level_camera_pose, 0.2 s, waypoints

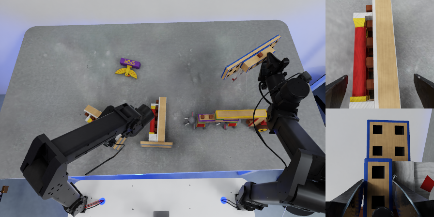R 366 595 463, -8 0 100, 0 100 0, 31. L -199 768 275, -53 78 34, 53 -1 85, 82. Camera 847, 0 91 41, 100 0 0
R592649366492500600500600500031 L450692319447578534553499585082

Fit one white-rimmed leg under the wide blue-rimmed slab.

R592649366492500600500600500000 L457690318452583528561508579083
